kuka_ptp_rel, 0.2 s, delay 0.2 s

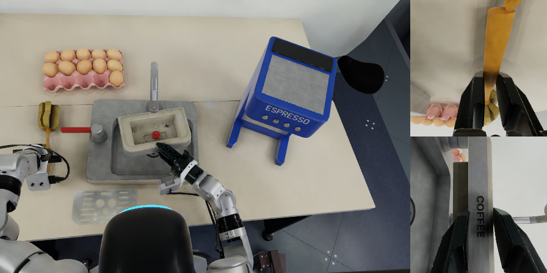R joints -24 -21 6 2 -61 -35 7, 336 -22 112, 66 75 -1, 2 -1 100, 21. L joints -64 64 -59 35 90 -46 -3, 362 287 18, 48 3 -88, -7 100 -1, 12. Camera 5 -4 858, 43 -17 -89, -7 -99 15

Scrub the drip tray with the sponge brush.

R: GRIP(0.0)
L: PTP_REL {A1 -0.02, A2 0.11, A3 0.03, A4 -0.29, A5 -0.22, A6 -0.07, A7 -0.26}
L: GRIP(0.0)
